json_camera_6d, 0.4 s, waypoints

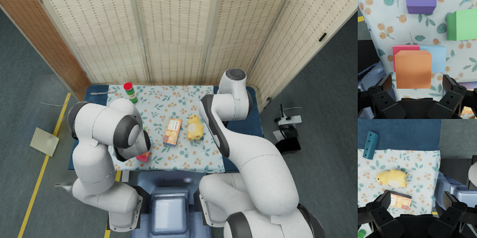R 201 -3 942, 2 47 88, 5 88 -47, 85. L -233 170 1223, -1 44 90, 26 -86 43, 85. Camera 1340, 1 -45 -89
{"right": {"position": [0.201, -0.003, 0.942], "rotation": [0.999, -0.054, 0.005, 0.050, 0.884, -0.466], "gripper": 0.085}, "left": {"position": [-0.233, 0.170, 1.223], "rotation": [-0.965, -0.239, 0.111, 0.263, -0.863, 0.430], "gripper": 0.085}}

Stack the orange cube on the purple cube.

{"right": {"position": [0.201, -0.003, 0.942], "rotation": [0.999, -0.054, 0.005, 0.050, 0.884, -0.466], "gripper": 0.085}, "left": {"position": [-0.237, 0.180, 1.229], "rotation": [-0.963, -0.245, 0.110, 0.269, -0.858, 0.437], "gripper": 0.085}}
